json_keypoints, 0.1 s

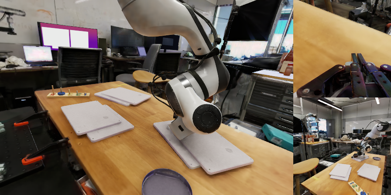R 691 -236 25, 72 54 -44, 60 -80 0, 2. Camera 107 -541 333, 67 66 -34, 72 -69 8
{"arm": {"points": [605.0, -300.4, 77.2, 684.9, -227.0, 24.6, 698.0, -244.7, 24.6]}}

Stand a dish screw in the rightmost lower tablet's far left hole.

{"arm": {"points": [605.0, -300.4, 77.2, 676.8, -216.1, 24.7, 706.1, -255.6, 24.5]}}
